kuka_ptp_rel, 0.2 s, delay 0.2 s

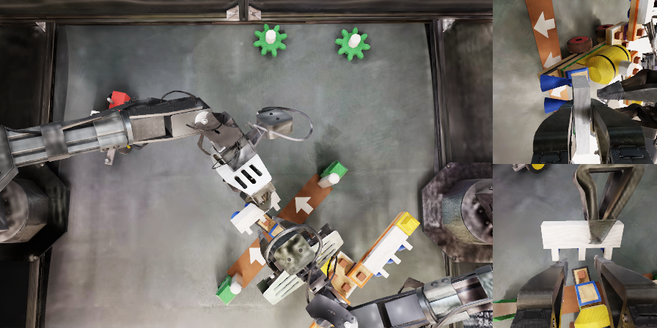R joints 27 7 23 -57 61 108, -32 -46 149, 57 50 -65, 64 -77 -1, 26. L joints 18 18 3 -48 58 -3, 14 -32 147, -53 -46 -71, -52 -48 70, 14. Camera -6 -8 861, 12 1 -99, 0 -100 -1

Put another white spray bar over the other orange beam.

R: PTP_REL {A1 -0.91, A2 0.59, A3 0.49, A4 -0.79, A5 -1.26, A6 0.69}
R: GRIP(27.2)
L: PTP_REL {A1 0.24, A2 0.00, A3 0.01, A4 -0.49, A5 0.12, A6 0.47}
L: GRIP(0.0)
